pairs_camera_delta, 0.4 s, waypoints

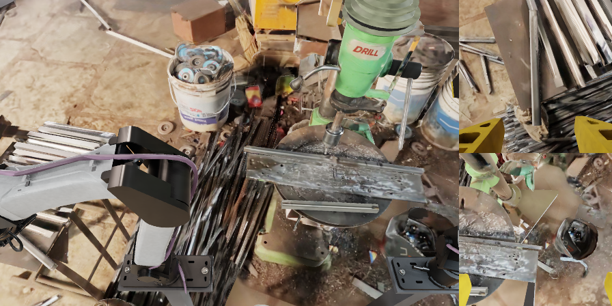R 525 -125 666, 1 15 99, 100 1 -1, 94. L -449 147 644, -47 24 85, 55 -67 49, 50. Camera 760, 0 -61 -80

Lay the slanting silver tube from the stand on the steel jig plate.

R: position x=+0 y=+0 z=+0 | L: position x=-52 y=+66 z=+132 rotation rx=-3.4 ry=+3.3 rz=-3.2 grip=-9
